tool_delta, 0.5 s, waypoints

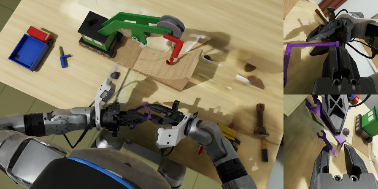R 20 626 89, -84 38 39, 12 -57 81, 23. L 3 594 65, 100 6 1, 6 -81 -58, 4. Camera 712, 0 98 21, 100 0 0

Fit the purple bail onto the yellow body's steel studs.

R499501499499499500477 L500500500500500500496
